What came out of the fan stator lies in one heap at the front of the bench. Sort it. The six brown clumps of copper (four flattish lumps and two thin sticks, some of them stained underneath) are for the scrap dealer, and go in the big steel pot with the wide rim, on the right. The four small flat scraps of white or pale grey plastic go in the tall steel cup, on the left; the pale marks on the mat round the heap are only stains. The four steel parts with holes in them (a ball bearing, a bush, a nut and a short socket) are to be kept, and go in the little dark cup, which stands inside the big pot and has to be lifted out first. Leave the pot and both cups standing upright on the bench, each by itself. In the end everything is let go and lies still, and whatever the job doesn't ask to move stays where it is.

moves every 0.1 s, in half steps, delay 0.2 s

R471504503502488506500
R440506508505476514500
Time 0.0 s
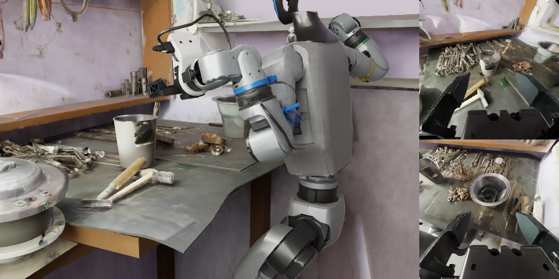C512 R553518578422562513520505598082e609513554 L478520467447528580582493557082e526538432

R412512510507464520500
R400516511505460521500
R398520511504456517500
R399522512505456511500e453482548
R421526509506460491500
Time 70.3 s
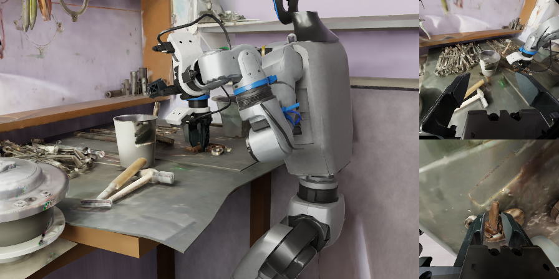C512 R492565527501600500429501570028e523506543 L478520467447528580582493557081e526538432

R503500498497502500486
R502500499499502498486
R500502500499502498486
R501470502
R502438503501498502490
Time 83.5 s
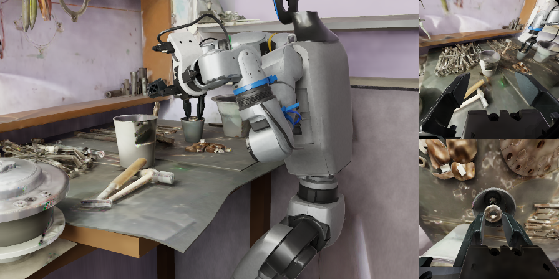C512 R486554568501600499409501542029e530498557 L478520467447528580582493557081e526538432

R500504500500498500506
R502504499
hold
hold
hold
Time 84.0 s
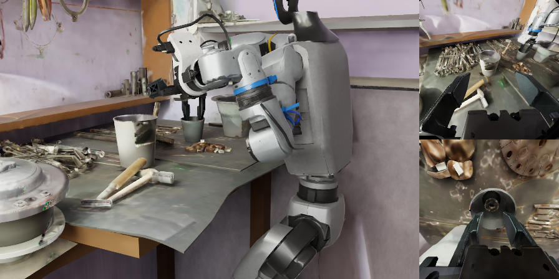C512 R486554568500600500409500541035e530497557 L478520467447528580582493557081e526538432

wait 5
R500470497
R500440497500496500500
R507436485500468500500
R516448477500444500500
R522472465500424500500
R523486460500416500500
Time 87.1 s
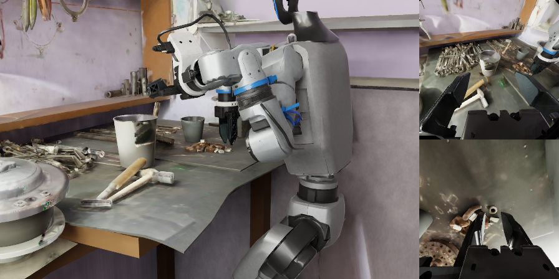C512 R510562533501600501551500414028e533504561 L478520467447528580582493557081e526538432

R498496494
R498496494
R498498494
R499498496
hold
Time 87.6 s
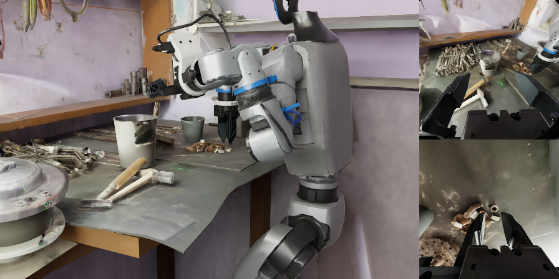C512 R509562533500600500551500414028e533504561 L478520467447528580582493557081e526538432

hold
hold
hold
R500504500
R502508499499498498500
R502512499
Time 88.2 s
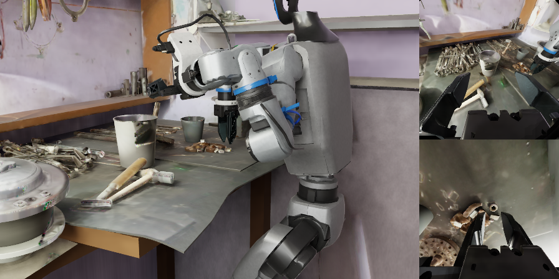C512 R510562533500600500551500414028e533505561 L478520467447528580582493557081e526538432

R500512497
R500512497
R499512498e498494497
R498514501e498494497
R500516503
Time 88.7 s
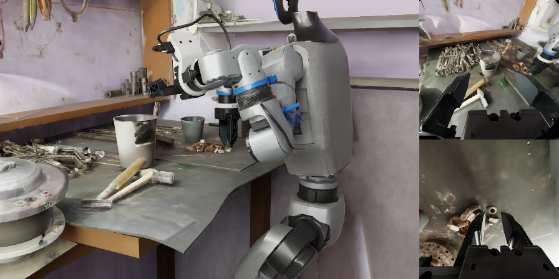C512 R510564532501600498551498414028e534506561 L478520467447528580582493557081e526538432

R501516504
R500516503
R500516500
R500516500
R498512501e498494497
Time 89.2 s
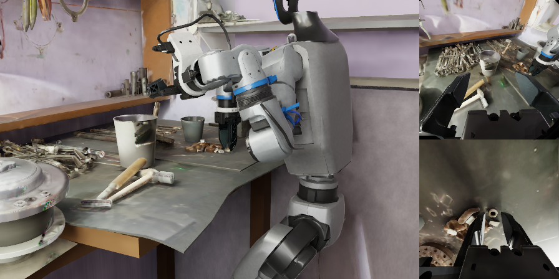C512 R510566532501600499551499414028e533506561 L478520467447528580582493557081e526538432

R500500500
hold
hold
hold
R503500500500498500494
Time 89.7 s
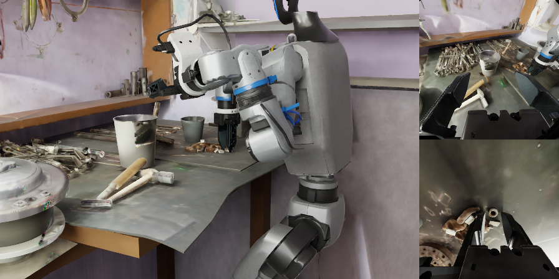C512 R509567532500600499551499414028e533506561 L478520467447528580582493557081e526538432

R503500500500498500494
R501500502500500500488
R500502503500500500488
R497500502500500500490
R497500502500500500491
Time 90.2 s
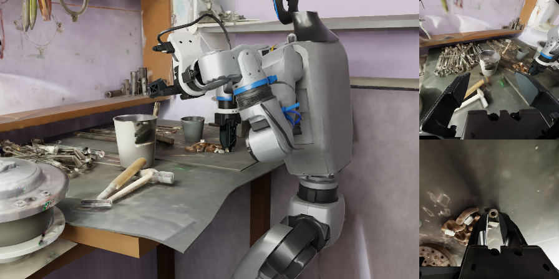C512 R510567532500600499552499415016e533505561 L478520467447528580582493557081e526538432

R500500500500500500494
R500500500500500500494
R497474500500504500504
R496446501500510500500
R494436502499536498500
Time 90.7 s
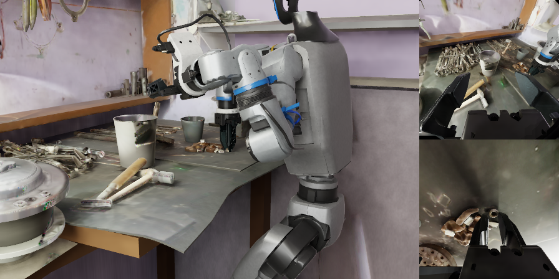C512 R510566532500600499552499415016e533504561 L478520467447528580582493557081e526538432

R495446506498560497500
R492462506495576496500
R490472507498578497500
R486480508498580497500
R484482509498580497500
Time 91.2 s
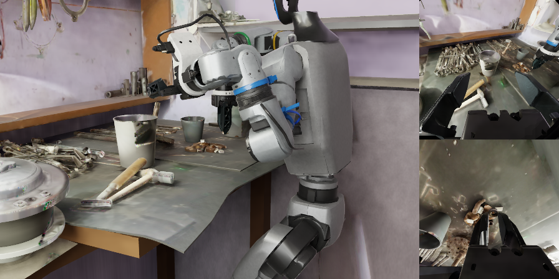C512 R507554534499600500515500401016e535493561 L478520467447528580582493557081e526538432

R485482510498580497500
R485482510499580498500e512498511
R484480509499580498500e511502509
R481478508498580501500
R480476507498578501500
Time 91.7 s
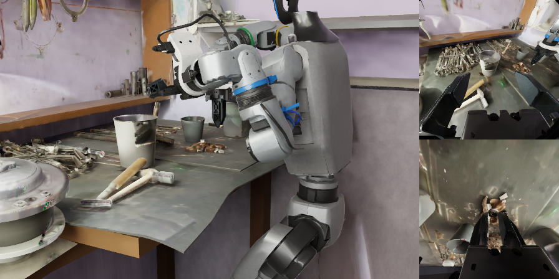C512 R504551538501600500457501410016e537490562 L478520467447528580582493557081e526538432

R481478508498578501500
R480478509498578501500
R481478511500580500500
R479476512500580500500
R480476509500578500500
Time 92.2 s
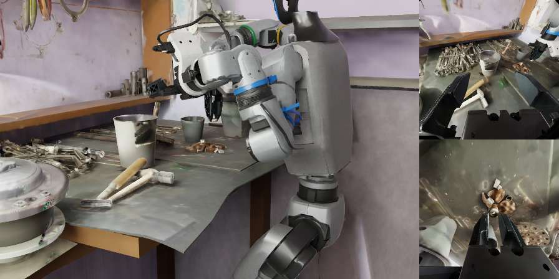C512 R500547540501600500415501448016e538489562 L478520467447528580582493557081e526538432

R485484506498552501500
R491490504500526503500
R494494502500508503500
R494494499
R494494499
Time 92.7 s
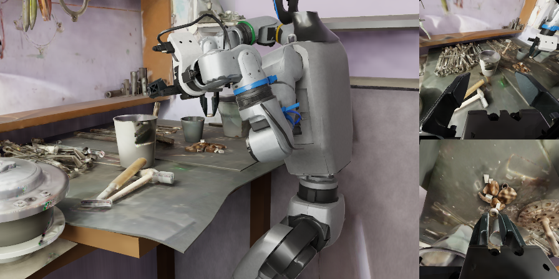C512 R498545542502600500402502479016e537487561 L478520467447528580582493557081e526538432

R494494499
R494494499
R497496500
hold
hold
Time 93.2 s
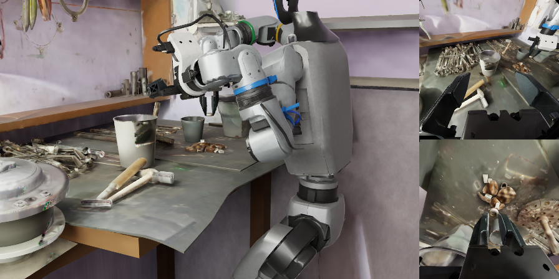C512 R498544542501600500402501480016e537487561 L478520467447528580582493557081e526538432

hold
hold
R490498524500514500500
R480496548500528500500
R465496583500546500500
R460498604500558497500
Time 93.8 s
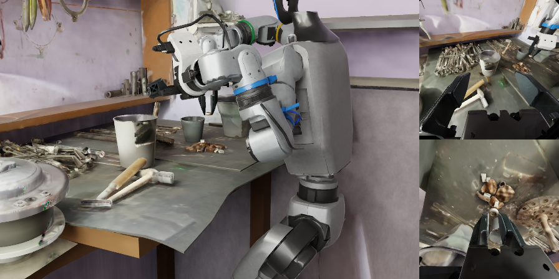C512 R496544543500600500401500484016e537487561 L478520467447528580582493557081e526538432

R458502608500560497500
R460502604502558499500
R474522577502542499500
R486538556504528499500
R499552533503512498500
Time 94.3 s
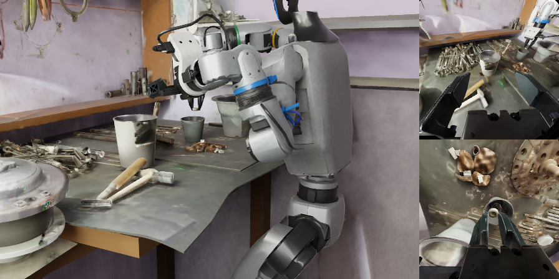C512 R487544563500600497404501527016e533493559 L478520467447528580582493557081e526538432

R501558522504504499500
R502558513
R502556510
R503536508
R504516509
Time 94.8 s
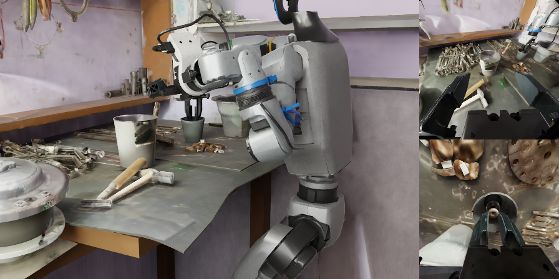C512 R486556566500600497405501532016e531500558 L478520467447528580582493557081e526538432

R504504509505500497514
R505504507505500497506
R506504508
R506504508
R505502507
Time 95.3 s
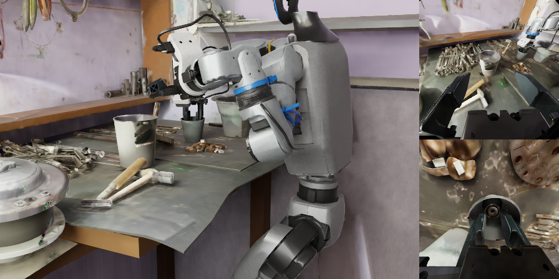C512 R486558567500600498405500532024e530502558 L478520467447528580582493557081e526538432

R502502506
hold
hold
hold
hold
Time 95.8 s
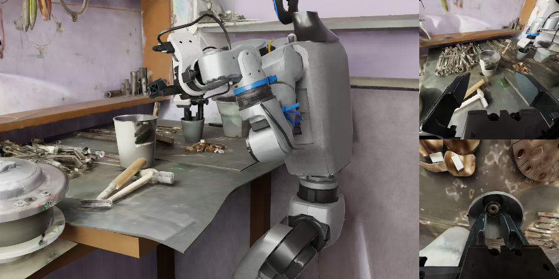C512 R486558568501600500405501532022e530501558 L478520467447528580582493557081e526538432

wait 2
R502468499
R500438497
R500420486498484501500
R500424476497468500500
R500450461497442500500
R499474450497426500500
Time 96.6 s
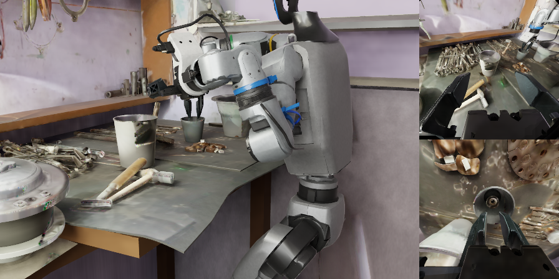C512 R487547567501600501403501525022e531497558 L478520467447528580582493557081e526538432

R500488448498418501500
R499492447498416501500
R498496448500414503500
R498500448501414504500
R498504448502414506509
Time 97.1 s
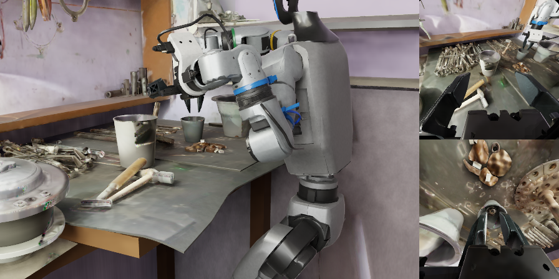C512 R487545557503600500404503473022e532494558 L478520467447528580582493557081e526538432

R498508448503414508509
R497512451503412508513
R498514452502414510509
R498518455504414512514
R499520457504416512510
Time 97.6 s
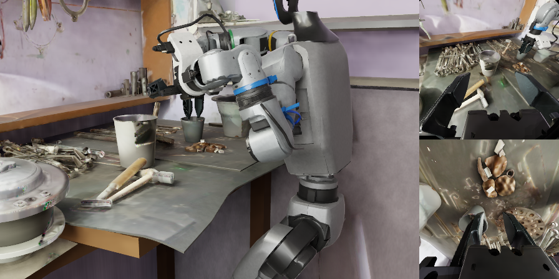C512 R487548547498600503439501421036e530495556 L478520467447528580582493557081e526538432

R499526457501414512514
R501532460499414513509
R502542472500422510508
R501546477500428510500
R498528487500456507500
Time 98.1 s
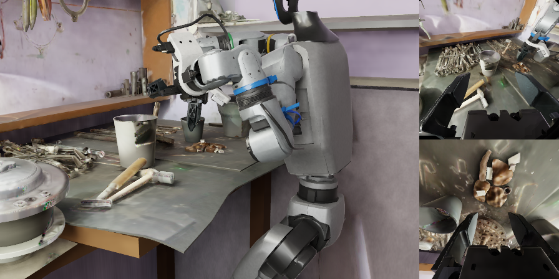C512 R487556538487599498503499400057e528498554 L478520467447528580582493557081e526538432

R495508493501478504500
R496498491497494502500
R499496491
R497494492
R498496494
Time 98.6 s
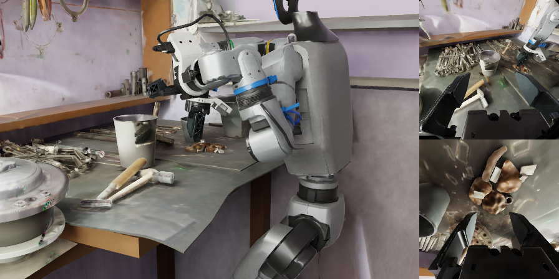C512 R487560537485599496522500403059e528501554 L478520467447528580582493557081e526538432

R499498496
hold
hold
hold
hold
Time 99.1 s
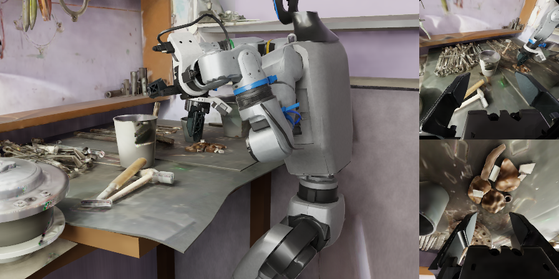C512 R486559537484599496523499403059e528501554 L478520467447528580582493557081e526538432

R500508500
R499516498
R496520498
R496514498
R500516500
R500520503
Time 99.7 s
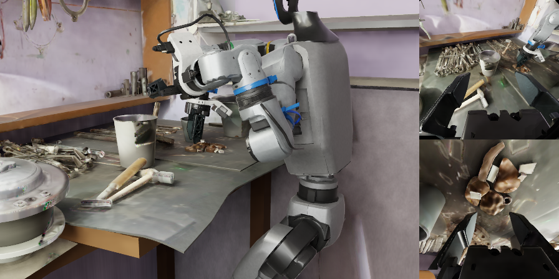C512 R486562536484599494523498403059e528503554 L478520467447528580582493557081e526538432

R500526500
R500526500
R498524501
R498514501
R498508501
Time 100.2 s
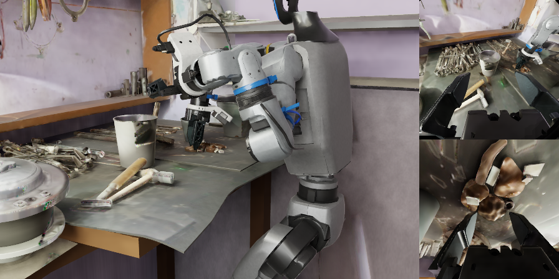C512 R487566536485599494522498403059e528505554 L478520467447528580582493557081e526538432

R500504503
R500504503
hold
hold
hold
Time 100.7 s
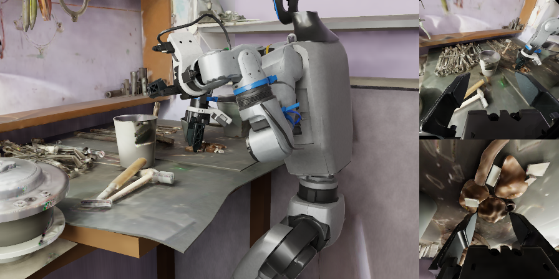C512 R486567536484599494523498403059e528505554 L478520467447528580582493557081e526538432

hold
hold
R503502500502500499460
R501502502502500499460
R504502495499500498460
R502502496499500498460
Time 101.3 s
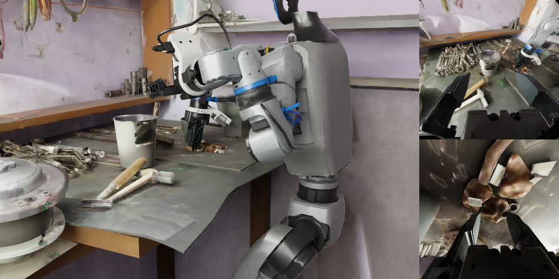C512 R486567537484599496522500403041e527505554 L478520467447528580582493557081e526538432

R502502496500500500460
R502502496500498500460
R503474498499500498490
R504448499499504498490
R508426504498528497490
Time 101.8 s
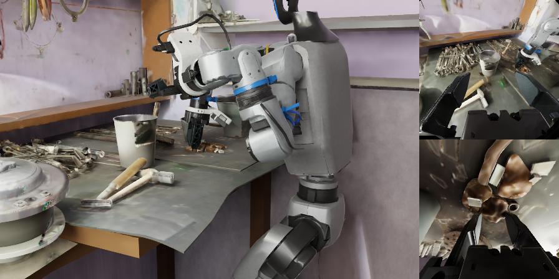C512 R486566536484599496522499402041e528504554 L478520467447528580582493557081e526538432

R510420510497552495490
R517430507493568493490
R520444508491572491490
R524454510491574491490
R521456509490574492490
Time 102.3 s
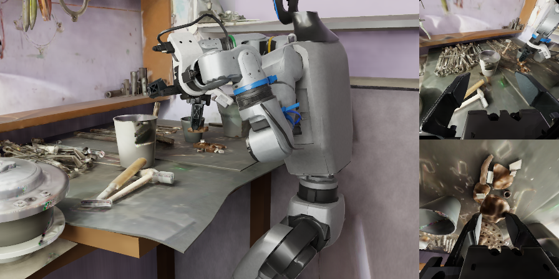C512 R488553539487599500492499400041e530498557 L478520467447528580582493557081e526538432

R520456511491576494490
R518456512489576495490
R518456512489576495490
R519454513490576497490
R518456512489576498490
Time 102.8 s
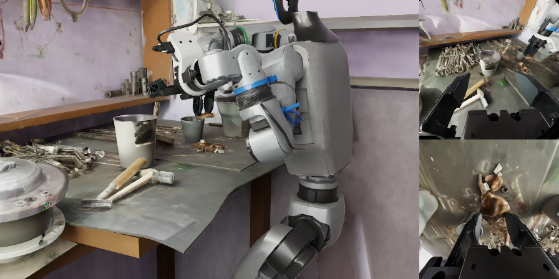C512 R493545542493600499440495420041e537492562 L478520467447528580582493557081e526538432

R519456513490576500490
R518456512488574501490
R516454513490574502490
R510468508492548503490
R504480502497522502490
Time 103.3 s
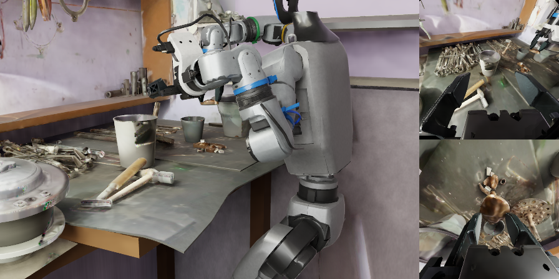C512 R498536546494600496405493471041e544486565 L478520467447528580582493557081e526538432

R497488500500504503490
R496488501
R494488499
R494488499
R496490501
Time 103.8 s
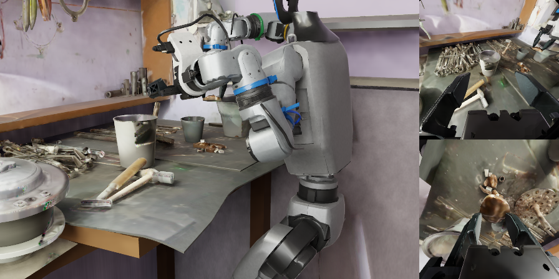C512 R499535547494600495402493480041e545484566 L478520467447528580582493557081e526538432

R497494502
R498496501
hold
hold
hold
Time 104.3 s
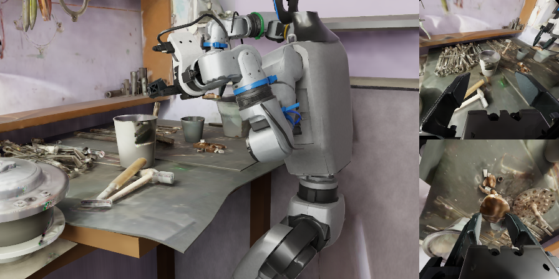C512 R499534546492600495402492480041e547484566 L478520467447528580582493557081e526538432

hold
R512494524500510503490
R523488547499520506490
R541484576498528504490
R550486589498530501490
R558492601497526495490
R560498602495522493490
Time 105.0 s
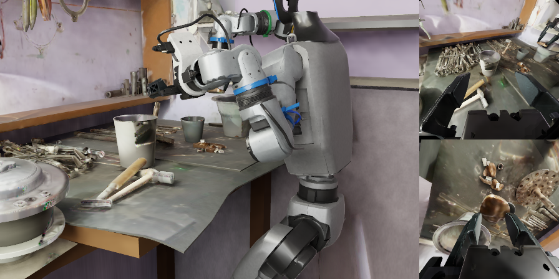C512 R505529559487599496401487497041e555484569 L478520467447528580582493557081e526538432

R559500608495518493490
R559500608495516493490
R545516581495512493490
R533532557494508492490
R518562526495502489490
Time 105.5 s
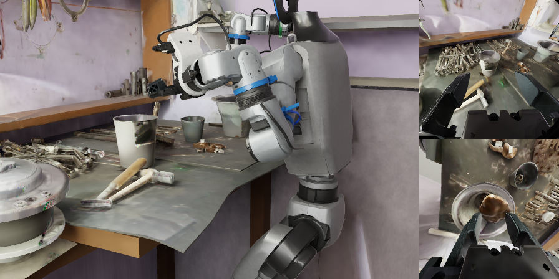C512 R517528582489599494402490514041e566486572 L478520467447528580582493557081e526538432

R511584512493500490490
R506598498492498489490
R505600497492498489490
R503586498494498492490
R504572499497498492490
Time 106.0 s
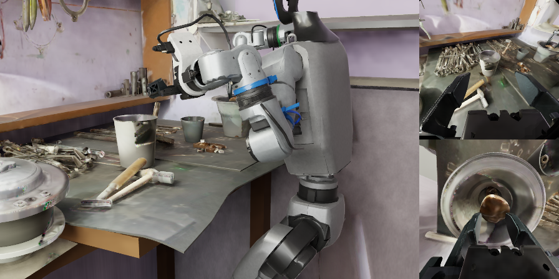C512 R519545585496599489401498516041e564491573 L478520467447528580582493557081e526538432

R504544499
R503522498
R504510499499500498514
R505508497498500497512
R505508497498498497510
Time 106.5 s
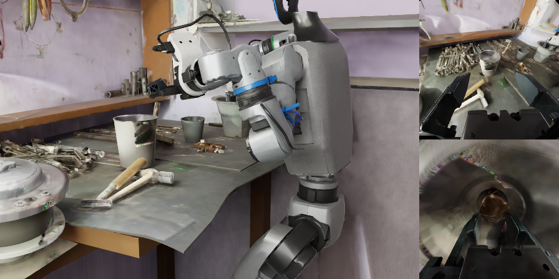C512 R519553586498599488401500515041e562495574 L478520467447528580582493557081e526538432

R505508497
R505508497
R503504498
hold
hold
